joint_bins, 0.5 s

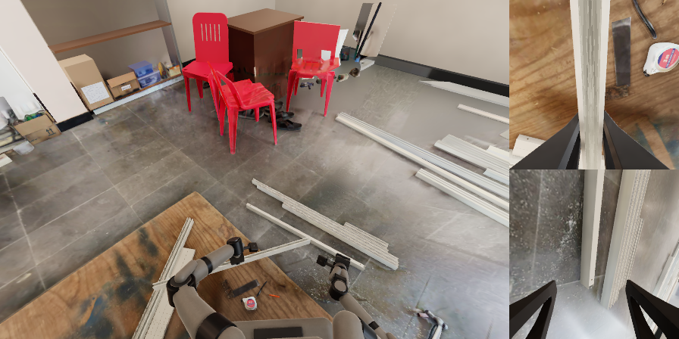R joints 18 54 -10 -130 -46 55 -36, 437 -336 146, 59 -30 -75, 66 -35 66, 69. L joints -59 36 -75 -87 11 51 -52, 443 184 183, -6 -1 -100, -96 -28 6, 18. Camera -48 72 1340, 70 1 -71, -1 -100 -3

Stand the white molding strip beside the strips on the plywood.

102 123 142 185 158 96 97 210 152 159 142 109 162 147 172 0
